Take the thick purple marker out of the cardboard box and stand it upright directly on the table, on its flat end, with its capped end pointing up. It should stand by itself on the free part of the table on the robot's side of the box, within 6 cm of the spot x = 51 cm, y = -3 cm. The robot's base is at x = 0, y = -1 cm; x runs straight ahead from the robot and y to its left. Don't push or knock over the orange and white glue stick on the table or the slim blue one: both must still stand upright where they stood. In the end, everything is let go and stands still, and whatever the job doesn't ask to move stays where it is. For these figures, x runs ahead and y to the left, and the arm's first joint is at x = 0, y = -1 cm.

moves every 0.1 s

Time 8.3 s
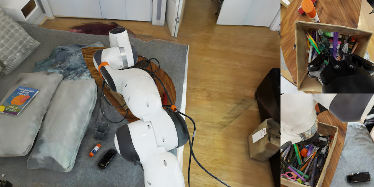C554 R482726424508599491430499428035e508645315

R500500500500500500466
R500500500500500500466
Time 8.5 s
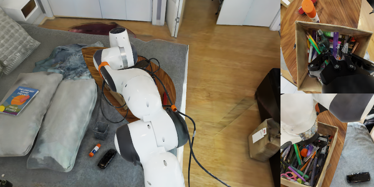C554 R482726424508599491430499428027e508645315

R500500500500500500469
R499501499500500500479
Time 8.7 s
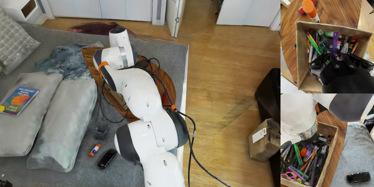C554 R482726424508599491430499428018e508645315

R499501499500500500483
R499501499500500500483
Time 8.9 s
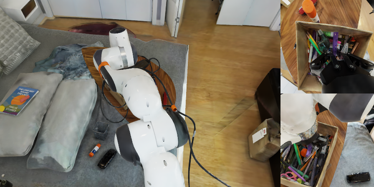C554 R482726424508599491430499428018e508645315

R499501499500500500483
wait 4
R499492500
R499483500
R499464499
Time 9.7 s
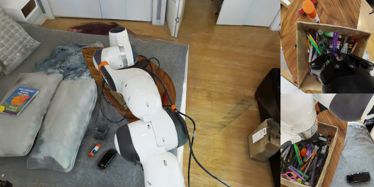C554 R482724424509599491430499428018e508645315

R500448498
R501441496507505500490
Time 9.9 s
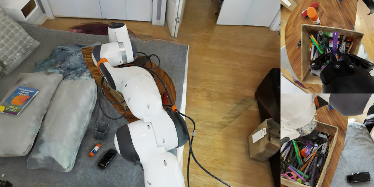C554 R482718424508599491430500428018e508644314

R502440493514509500490
R504449489519513500490
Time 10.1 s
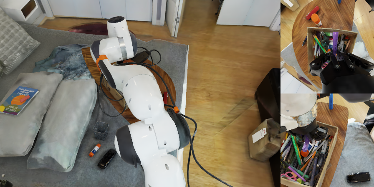C554 R482709425508600498428504431018e509641311

R504459486522516500490
R507469481522517500490
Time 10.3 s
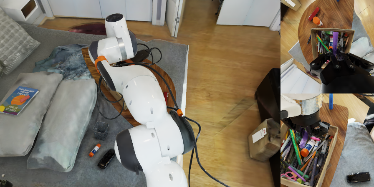C554 R482702426508599508423512437018e510635304

R509475477522517500490
R511478475523517500490
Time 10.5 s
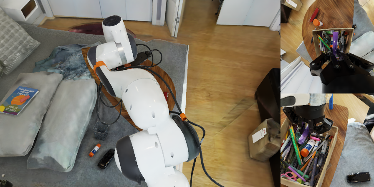C554 R482698425510598518418519445018e511630297

R512478474523517501490
R512478472524517501490
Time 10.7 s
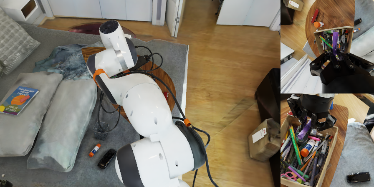C554 R483695423513595529415526454018e513625290

R513478471524517502490
R513479470524517502490
